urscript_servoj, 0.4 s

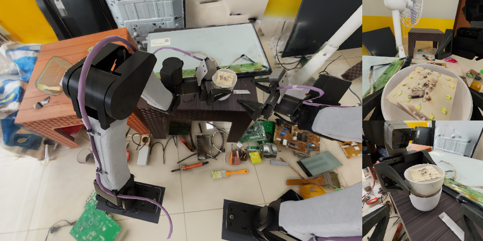R joints -15 103 40 21 -74 -40, 362 -130 89, 44 88 -18, 89 -46 -3, 89. L joints -14 124 49 68 57 5, 403 -50 79, 31 -95 -7, -95 -31 2, 89. Camera 48 -6 512, 40 15 -91, 18 -98 -9
servoj([-0.2629, 1.8029, 0.6925, 0.3734, -1.2940, -0.6901]) # right
rq_move(2) # right
servoj([-0.2494, 2.1655, 0.8522, 1.1848, 0.9964, 0.0889]) # left
rq_move(2) # left

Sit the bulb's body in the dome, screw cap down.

rq_move(0) # right
servoj([-0.1365, 2.0424, 0.7523, 1.1245, 1.1087, 0.1212]) # left
rq_move(0) # left
